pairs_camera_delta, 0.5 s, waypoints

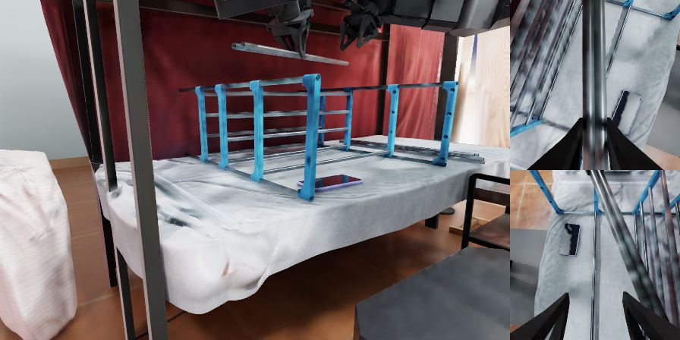R 286 -372 906, -45 88 -15, -59 -17 79, 54. L 111 -304 792, 32 73 61, 80 14 -59, 23. Camera 210, -1 -97 -22

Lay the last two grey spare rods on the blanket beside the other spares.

R: position x=-3 y=+25 z=+3 rotation rx=-0.2 ry=-0.5 rz=+0.2 grip=+1 | L: position x=+67 y=-6 z=+45 rotation rx=-0.6 ry=+15.9 rz=+3.2 grip=-22
